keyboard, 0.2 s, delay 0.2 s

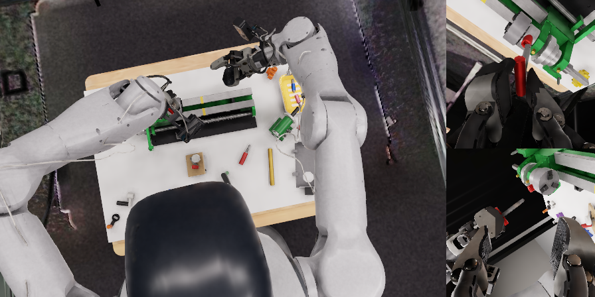R -7 1135 381, -87 45 -18, 48 84 -23, 61. L -149 1124 280, 13 97 20, -67 23 -70, 9. Camera 1361, 0 99 15, 100 0 0

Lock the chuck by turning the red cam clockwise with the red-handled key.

R> x1 L> d2 f11 s7 q8 x9
